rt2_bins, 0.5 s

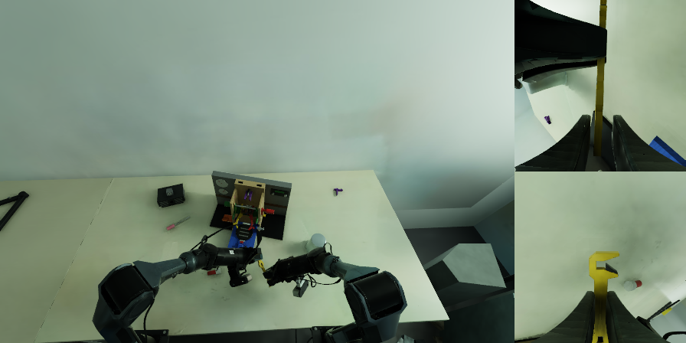R 206 -98 68, 6 69 -72, -64 58 50, 9. L 259 -59 91, 21 -72 -66, 4 68 -73, 19. Camera -54 -41 936, 66 -3 -75, -3 -100 1

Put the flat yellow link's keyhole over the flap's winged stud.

0 128 128 128 128 128 128 255 128 128 128 128 128 128 214
